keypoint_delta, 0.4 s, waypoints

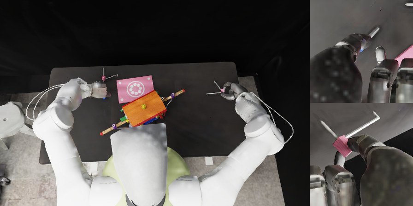R 417 1154 485, -44 86 24, -55 -5 -83, 14, tips -38 -82 195, -36 -103 196, -20 -74 103, 1 -77 96, 20 -84 87. L -298 1179 476, -8 91 41, 98 0 21, 15, tips -42 81 196, -41 105 196, -20 74 102, 0 76 96, 18 82 86. Camera 1217, 1 94 33, 100 -1 0

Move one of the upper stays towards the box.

R498505498495499493510501516t500500500m500500500 L499511505495500499504500501i500500500m500500500
